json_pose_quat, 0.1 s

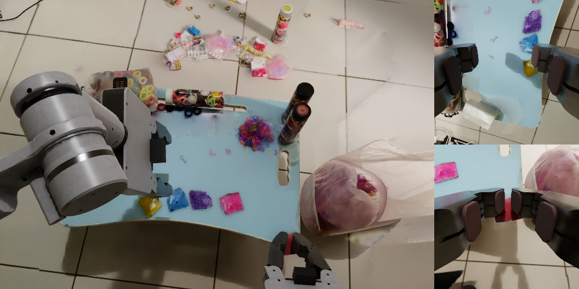R 381 -252 24, 70 -9 -71, -13 -99 0, 22. L 534 34 122, 17 -18 -97, -98 1 -18, 101. Base. Camera 276 -34 884, 37 -6 -93, -4 -100 5
{"right": {"position": [0.381, -0.252, 0.024], "rotation": [0.024, 0.923, -0.061, 0.380], "gripper": 0.022}, "left": {"position": [0.534, 0.034, 0.122], "rotation": [0.001, 0.693, -0.710, 0.124], "gripper": 0.101}, "base": [0.000, 0.000, 0.000]}

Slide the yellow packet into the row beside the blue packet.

{"right": {"position": [0.382, -0.253, 0.041], "rotation": [0.020, 0.923, -0.081, 0.376], "gripper": 0.062}}
